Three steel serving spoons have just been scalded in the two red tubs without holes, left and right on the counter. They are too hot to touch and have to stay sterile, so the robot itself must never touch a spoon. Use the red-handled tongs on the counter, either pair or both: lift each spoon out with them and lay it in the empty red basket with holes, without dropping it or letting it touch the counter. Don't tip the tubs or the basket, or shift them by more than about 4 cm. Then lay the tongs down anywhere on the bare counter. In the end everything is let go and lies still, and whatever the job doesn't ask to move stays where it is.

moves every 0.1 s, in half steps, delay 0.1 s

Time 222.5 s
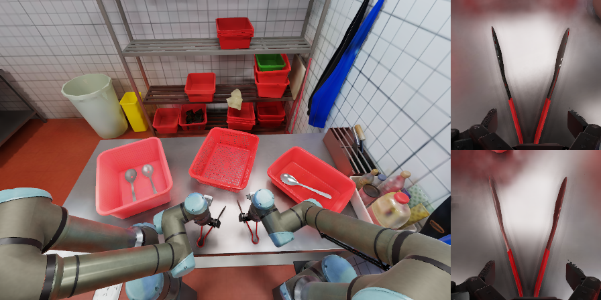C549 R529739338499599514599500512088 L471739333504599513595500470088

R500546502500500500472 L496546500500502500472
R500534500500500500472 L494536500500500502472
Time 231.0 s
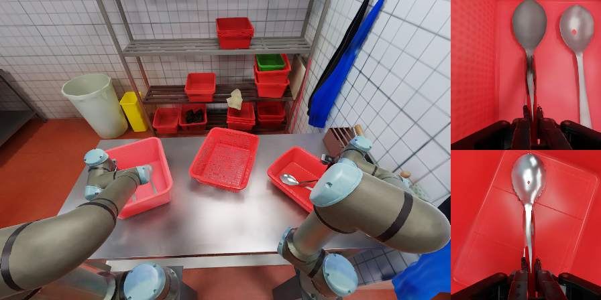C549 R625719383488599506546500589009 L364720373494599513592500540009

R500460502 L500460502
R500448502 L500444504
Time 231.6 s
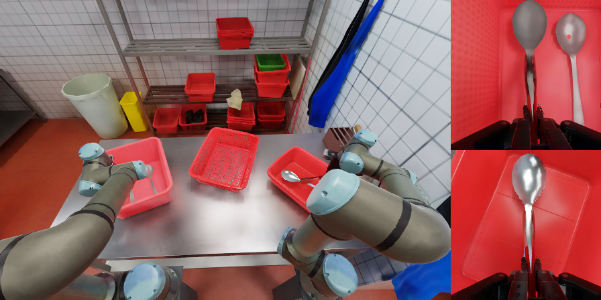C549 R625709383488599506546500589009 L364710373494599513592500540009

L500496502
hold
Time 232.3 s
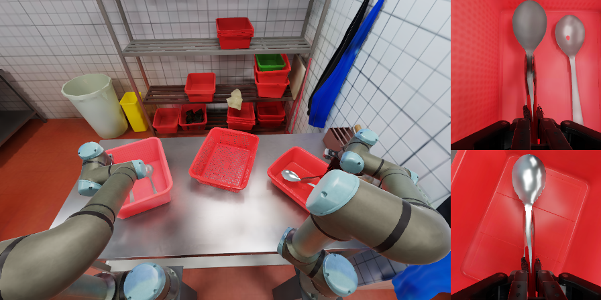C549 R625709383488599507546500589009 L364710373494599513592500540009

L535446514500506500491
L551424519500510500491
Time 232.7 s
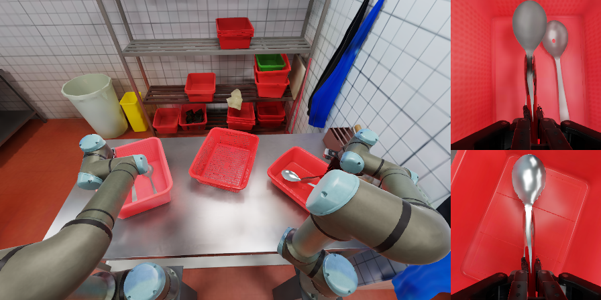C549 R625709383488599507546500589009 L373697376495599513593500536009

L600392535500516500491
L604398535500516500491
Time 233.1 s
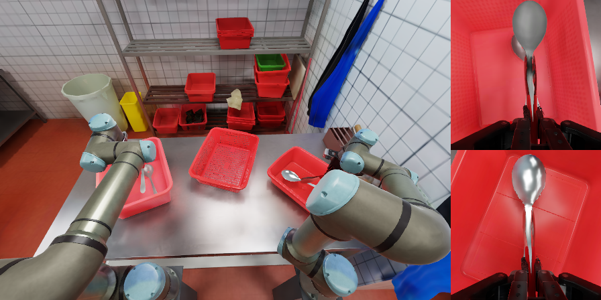C549 R625709383488599507546500589009 L392678383497599513597500526009

L624426542500520500491
L628436545500520500491
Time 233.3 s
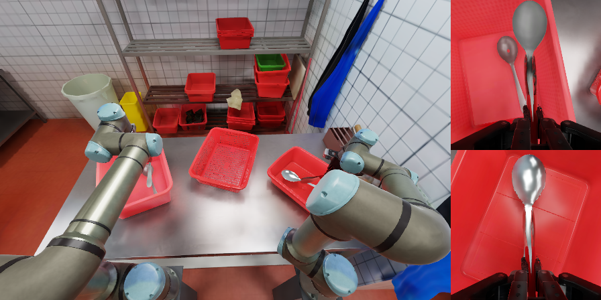C549 R625709383488599507546500589009 L403671387497599514598500520009

L634454547500522500491
L638464547500522500491
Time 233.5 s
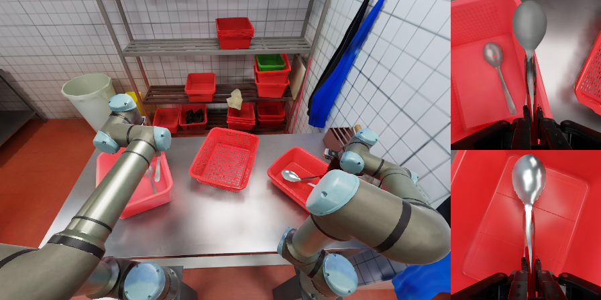C549 R625709383488599507546500589009 L415666391498599514599500513009

L642480547500524500491
L642488549500522500491
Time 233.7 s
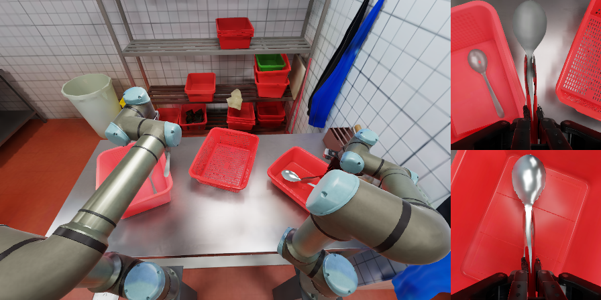C549 R625709383488599507546500589009 L428663395500599514600500506009

L642506549500522500492
L640516549500522502491
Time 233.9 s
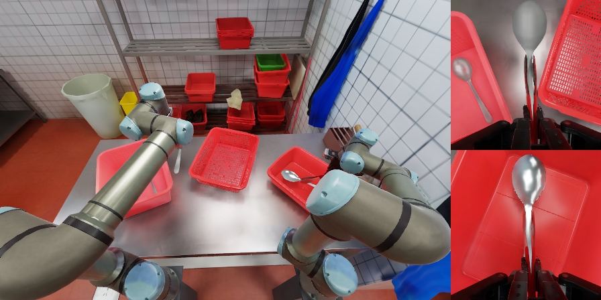C549 R625709383488599507546500589009 L441663400501599514600500499009

L634536547500522502491
L630546547500522500491
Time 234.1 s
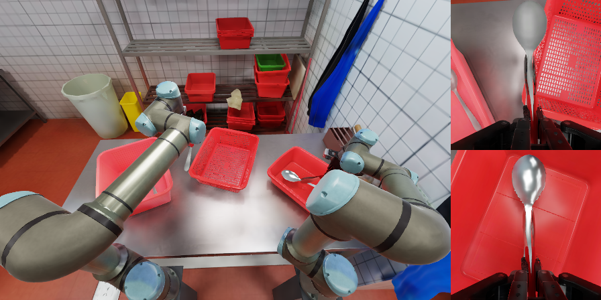C549 R625709383488599507546500589009 L454666404501599514600500491009

L618566542500520500491
L612576538500518500492
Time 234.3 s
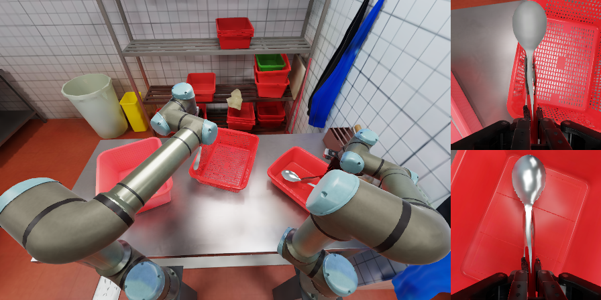C549 R625709383488599507546500589009 L465671408502599514599500485009

L598594533500516500491
L589606529498514500491
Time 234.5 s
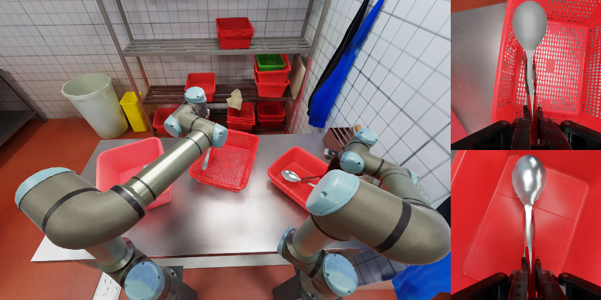C549 R625709383488599507546500589009 L475678412503599514598500480009

L573616524498512500491
L567618521498510500491
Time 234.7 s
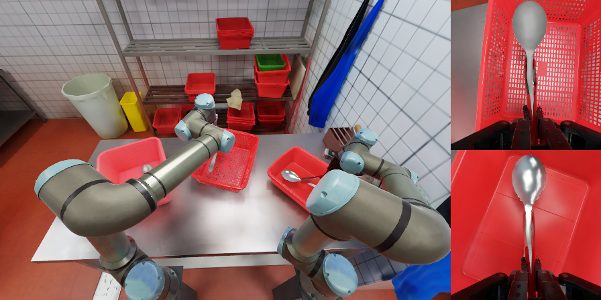C549 R625709383488599507546500589009 L482688414504599514597500476009

L553624517500510500491
L549624515500508502491
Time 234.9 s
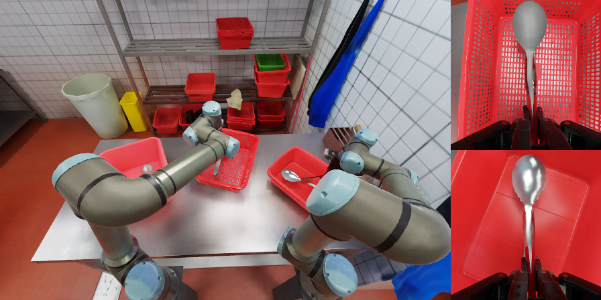C549 R625709383488599507546500589009 L487699416504599514596499473009

L532610508500506502491
L522592505
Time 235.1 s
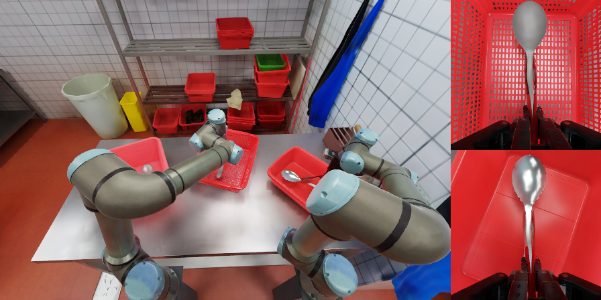C549 R625709383488599507546500589009 L491709417504599514596500471009

L508564500
L504548498
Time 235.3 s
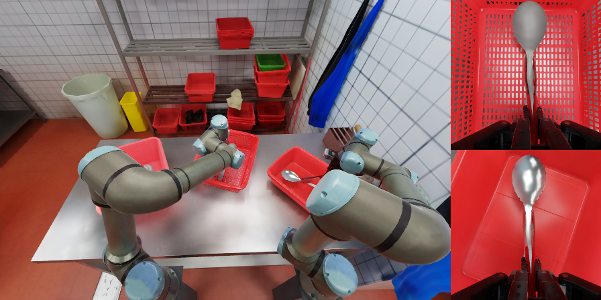C549 R625709383488599507546500589009 L492716418504599514595500470009

L498524498498500500516
L498514498498502500516
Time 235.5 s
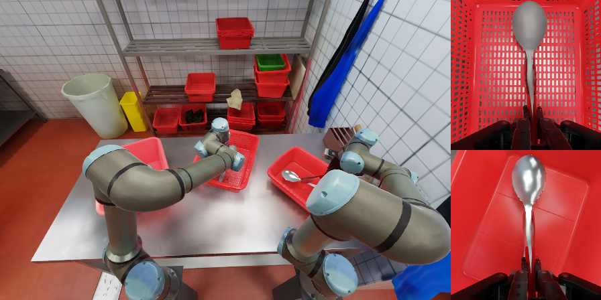C549 R625709383488599507546500589009 L493718418504599514595500470009

L498506498498502500516
L498504500500500500506
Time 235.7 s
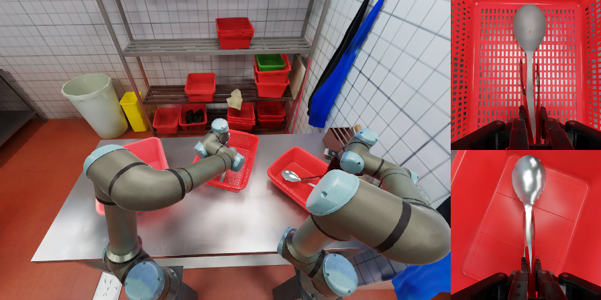C549 R625709383488599507546500589009 L492718417504599513595500469025

hold
hold
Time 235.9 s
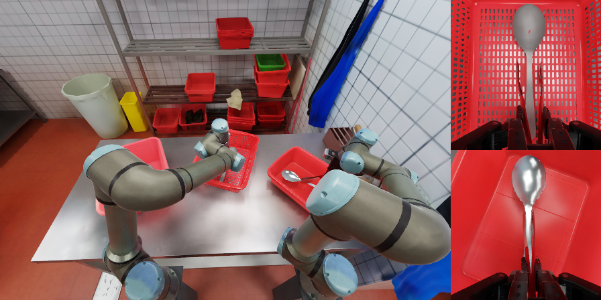C549 R625709383488599507546500589009 L493718418505599514595500470025

L498504498
L498504498
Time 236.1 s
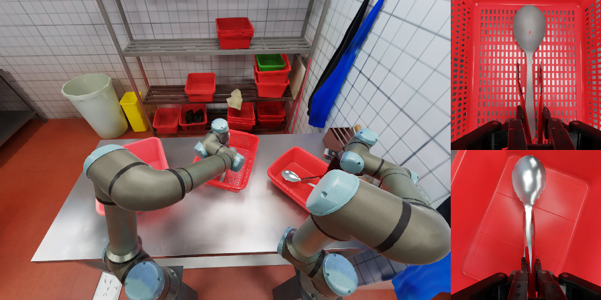C549 R625709383488599507546500589009 L492718418505599514595500470025

hold
hold
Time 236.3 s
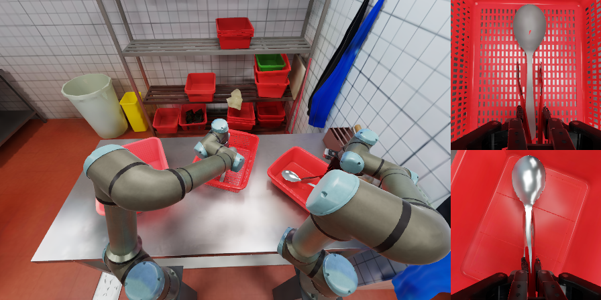C549 R625709383488599507546500589009 L492719418504599513595500470025

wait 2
R500488500 L500486500
R498474500 L500472500
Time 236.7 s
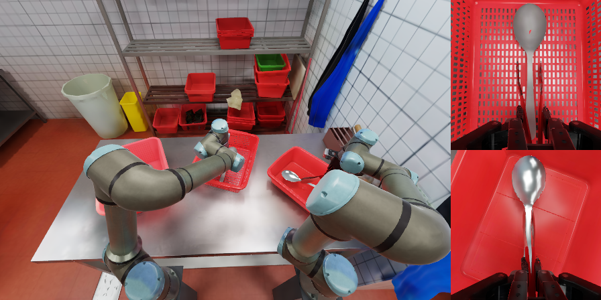C549 R625709383488599506546500589009 L492719417504599513595500470025

R490440503500504500491 L488436497500498500500
R482416505500508500491 L476408495502494500500
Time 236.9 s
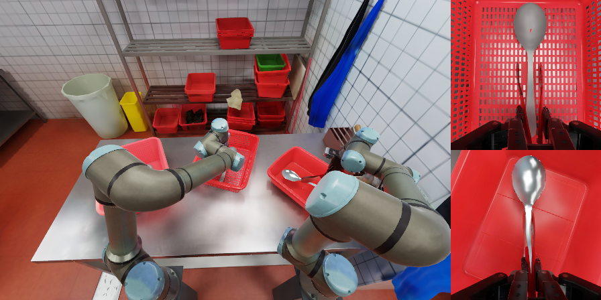C549 R625705383488599506546500589009 L492715417504599513595500470025

R457392512500516500491 L443388485502488500500
R437386517500522500491 L421386478502482498500
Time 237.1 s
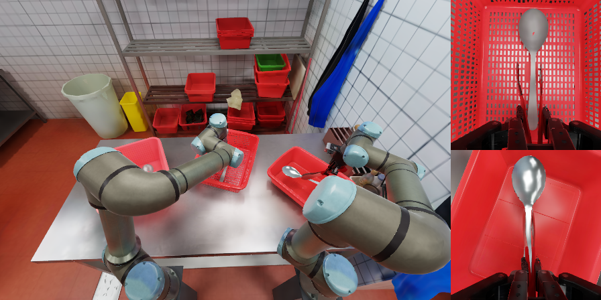C549 R622695384488599507550500587009 L488706416503599513596501473025

R409392523500530500491 L401386471500478498500
R395404527500536500491 L398392467500478500500
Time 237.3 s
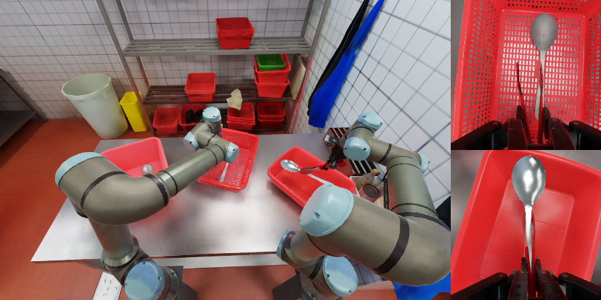C549 R615685386489599508557500582009 L479695413503599514598500480025

R380422530500540502491 L392398464500476500500
R376432532500542500491 L389398468502476500500
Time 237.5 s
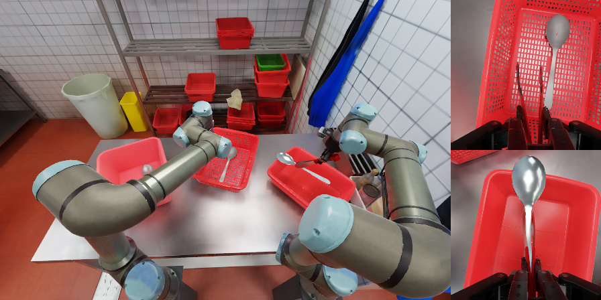C549 R604677389490599509567500574009 L469687410501599513599501487025

R370446531500544500491 L386404466502474498500
R366454531500546500491 L384408466502476498500
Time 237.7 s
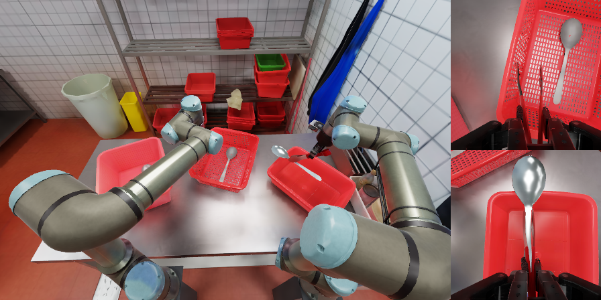C549 R593672391491599511577500564009 L458679407500599513600501495025

R362464533500548500491 L378414464502474498500
R362468535500548500491 L376420462500474500500
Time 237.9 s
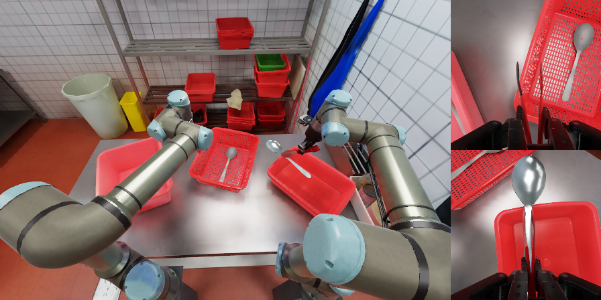C549 R580668394493599512586500552009 L447671403499599513600500503025

R362478537500548500491 L372430459500472500500
R364484535500548500491 L370436459502472500500
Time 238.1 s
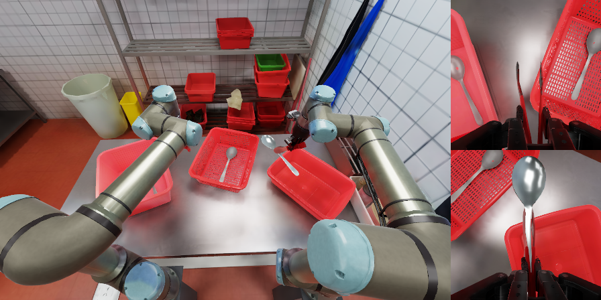C549 R567665397495599513592500538009 L436665399498599513599501511025

R364498535500546500491 L364464459502470498500
R366508535500546500491 L362486457502470500500
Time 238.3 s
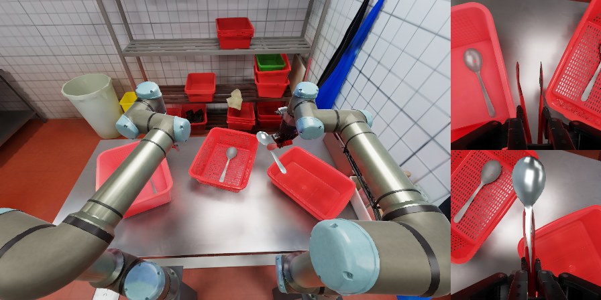C549 R555664401497599514597500524009 L423661396497599513598500521025

R370530533500544500491 L370536457500472500500
R374542532500544500491 L384566460502474500500
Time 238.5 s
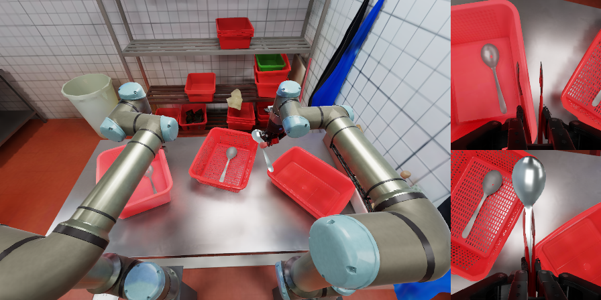C549 R543666404499599514600500509009 L411662392495599513595501530025

R386566528500538500491 L405604469502480500500
R395578527500536500491 L421616474502482500500
